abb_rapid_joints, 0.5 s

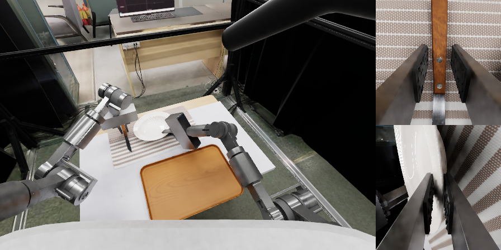R joints 138 -105 -105 -51 34 56 49, 624 104 48, 46 66 -59, -35 -48 -81, 9. L joints -128 -95 120 -71 -2 97 -53, 670 324 18, 25 10 -96, 41 -91 1, 22. Torso joints 114. Base. Camera 60 -1 708, 68 0 -73, 0 -100 0
T_ROB_R: MoveAbsJ [137.5,-104.8,-105.3,-50.7,34.2,56.0,49.4], vmax, fine, tool0;
T_ROB_R: g_MoveTo 8.6;
T_ROB_L: MoveAbsJ [-128.4,-95.2,119.6,-71.4,-2.1,97.4,-52.8], vmax, fine, tool0;
T_ROB_L: g_MoveTo 22.4;
Set_torso [114.0];
Set_base [0.0,0.0,0.0];

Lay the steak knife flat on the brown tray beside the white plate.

T_ROB_R: MoveAbsJ [137.5,-101.8,-108.9,-62.6,34.1,65.3,57.8], vmax, fine, tool0;
T_ROB_R: g_MoveTo 0.0;
T_ROB_L: g_MoveTo 4.4;
